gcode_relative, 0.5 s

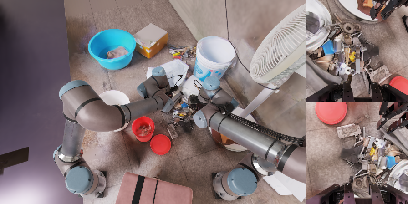R 406 -244 145, 0 -1 -100, 98 18 0, 31. L 454 -88 93, -30 -32 -90, -95 10 29, 34. Camera -94 37 1086, 52 0 -85, 1 -100 0

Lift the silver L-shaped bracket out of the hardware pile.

T1 G91 G1 X-0.3 Y0.1 Z0.1 A0.0 B0.0 C0.0 S32.2
T2 G91 G1 X-0.3 Y0.2 Z0.6 A0.0 B-0.1 C-0.1 S33.2
